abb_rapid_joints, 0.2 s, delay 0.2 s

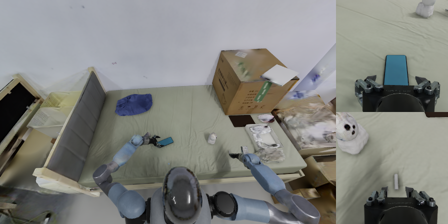R joints -150 11 94 103 90 -33 7, 400 -546 50, 50 -3 -87, -5 -100 0, 42. L joints 4 -43 41 -78 -41 20 41, 577 85 42, 26 -69 -67, -93 -36 0, 95. Camera -61 39 1261, 64 -2 -77, -6 -100 -2
T_ROB_R: MoveAbsJ [-150.1,10.9,93.9,102.6,90.4,-32.7,6.9], vmax, fine, tool0;
T_ROB_R: g_MoveTo 42.4;
T_ROB_L: MoveAbsJ [4.2,-43.5,40.8,-77.8,-41.5,20.5,40.5], vmax, fine, tool0;
T_ROB_L: g_MoveTo 95.3;

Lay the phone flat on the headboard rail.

T_ROB_R: MoveAbsJ [-150.6,9.4,93.0,101.1,90.3,-30.8,6.1], vmax, fine, tool0;
T_ROB_R: g_MoveTo 42.9;
T_ROB_L: MoveAbsJ [4.5,-44.7,41.1,-76.8,-41.1,20.2,39.9], vmax, fine, tool0;
T_ROB_L: g_MoveTo 95.9;
